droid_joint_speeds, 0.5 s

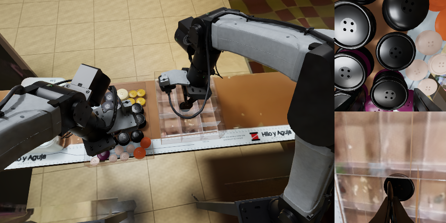R joints 25 124 97 -71 -13 -65, 328 -82 44, -22 15 -96, 98 0 -22, 4. L joints -23 88 51 -48 6 47, 234 157 41, 4 -13 -99, -94 -33 0, 47. Camera 68 40 558, 41 -10 -91, -12 -99 5

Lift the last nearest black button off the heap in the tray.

[0.00, 0.00, 0.00, 0.00, 0.01, -0.01, 1.00, 0.01, 0.00, 0.00, -0.01, 0.00, 0.01, 0.52]
